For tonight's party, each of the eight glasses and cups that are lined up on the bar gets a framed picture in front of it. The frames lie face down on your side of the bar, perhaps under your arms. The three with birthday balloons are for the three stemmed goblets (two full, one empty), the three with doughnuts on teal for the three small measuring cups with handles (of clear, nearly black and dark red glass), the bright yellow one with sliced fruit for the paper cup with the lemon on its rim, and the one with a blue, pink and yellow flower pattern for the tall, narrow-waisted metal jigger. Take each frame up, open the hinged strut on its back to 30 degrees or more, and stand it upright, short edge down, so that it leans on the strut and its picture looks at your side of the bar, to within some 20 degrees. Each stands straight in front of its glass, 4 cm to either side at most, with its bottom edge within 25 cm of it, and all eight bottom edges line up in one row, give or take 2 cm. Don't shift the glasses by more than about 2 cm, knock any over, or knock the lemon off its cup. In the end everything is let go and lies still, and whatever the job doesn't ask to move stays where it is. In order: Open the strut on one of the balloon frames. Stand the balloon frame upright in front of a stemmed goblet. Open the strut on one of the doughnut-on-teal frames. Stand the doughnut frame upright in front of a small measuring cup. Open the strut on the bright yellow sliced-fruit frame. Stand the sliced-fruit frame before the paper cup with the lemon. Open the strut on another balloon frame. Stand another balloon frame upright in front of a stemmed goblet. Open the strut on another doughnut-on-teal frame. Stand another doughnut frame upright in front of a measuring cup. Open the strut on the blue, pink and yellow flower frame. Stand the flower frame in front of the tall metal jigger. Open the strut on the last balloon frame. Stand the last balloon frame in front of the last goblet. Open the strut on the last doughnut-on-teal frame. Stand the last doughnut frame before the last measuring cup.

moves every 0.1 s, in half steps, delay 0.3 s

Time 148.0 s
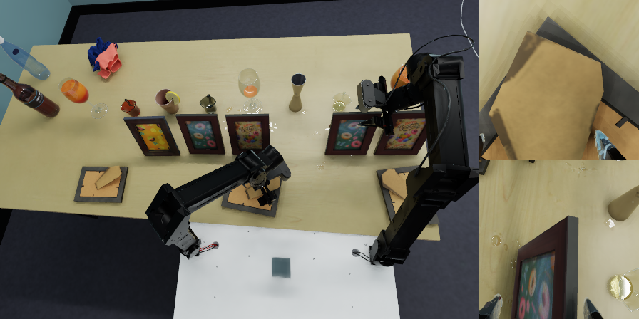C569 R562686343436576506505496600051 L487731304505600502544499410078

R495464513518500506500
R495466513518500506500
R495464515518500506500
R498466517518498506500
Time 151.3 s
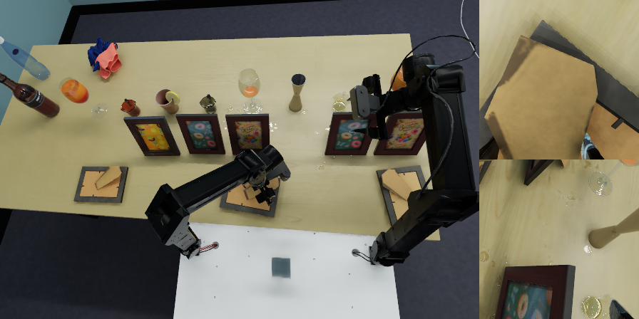C569 R553677338434574516497475597085 L487729303504600500544498410055

R449498465526492488500 L478450511489466488490
R449496466526492488500 L474458514487460489490
R449496466526492488500 L478464511487460487490
R450498468526492488500 L478468511487460487490
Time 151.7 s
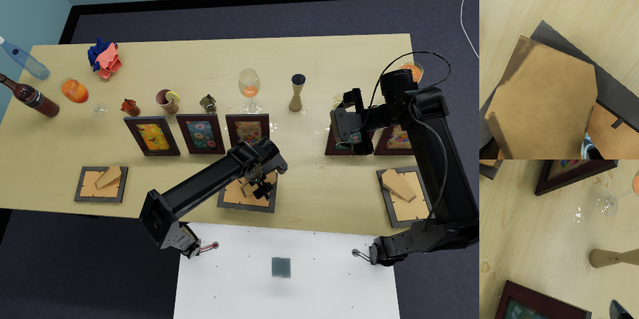C569 R541677329438576520485463592085 L484719305507600498553495415055

R450498468526492490500 L478470511489460486490
R450498468527492492500 L478472513489460486490
R448496469527492492500 L478474513487460487490
R448496469529494491500 L480474513487460487490
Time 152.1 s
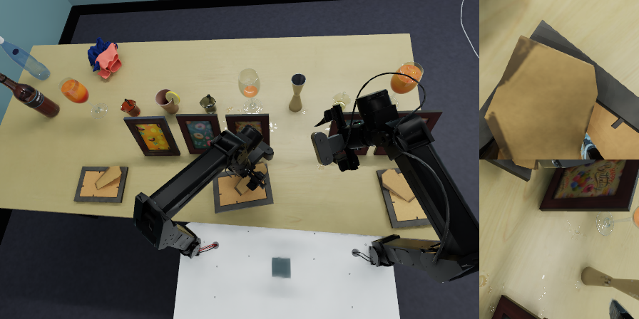C569 R531677320441577526474452584085 L478714307513599492573485433055

R448496469529494493500 L480474513487460487490
R450494468530494495500 L480474513487460487490
R448494471530494495500 L480474511487460487490
R446494469530496495500 L480472511487460487490
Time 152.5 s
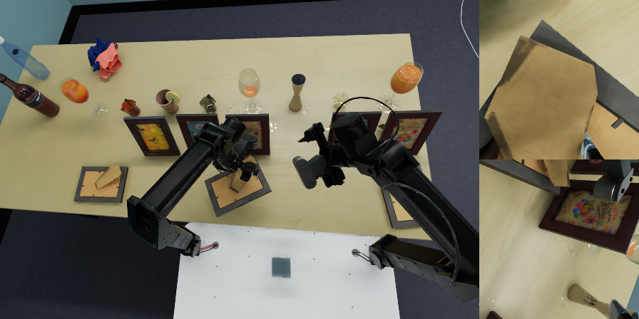C569 R520678311443576532463442572085 L472711310521597488586476456055

R448494469530496497500 L480472513487460487490
R448492469531496499500 L480474513489460486490
R446492469529496500500 L482474512488458484490
R446492469529496500500 L482474512486458485490
